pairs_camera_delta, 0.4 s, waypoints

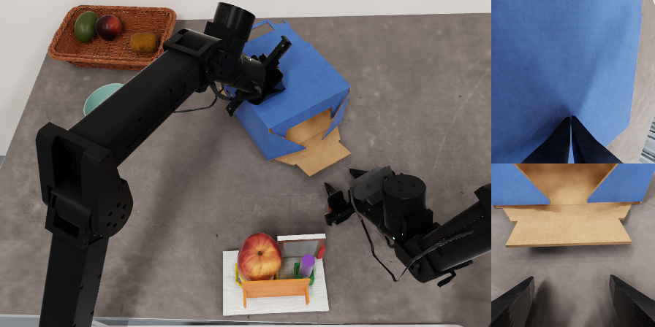R 193 35 771, -39 -41 82, 88 -43 21, 59. L 69 -149 747, 63 5 77, 61 -64 -46, 0. Camera 710, -5 -50 -87

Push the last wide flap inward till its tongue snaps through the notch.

R: position x=-4 y=-4 z=+1 rotation rx=+1.6 ry=-1.0 rz=-0.5 grip=+1 | L: position x=-3 y=+13 z=+10 rotation rx=-2.9 ry=-1.5 rz=+0.8
